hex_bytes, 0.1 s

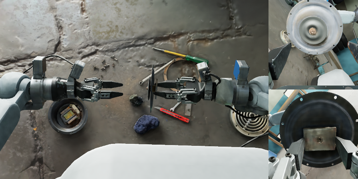R 68 925 227, -100 7 5, 9 71 70, 49. L -37 914 223, 100 4 1, 3 -86 -51, 87. Camera 1192, 0 97 24, 100 0 0

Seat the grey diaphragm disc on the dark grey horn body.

8087E381B83080E80AF4980580F80A7D17F47F6253
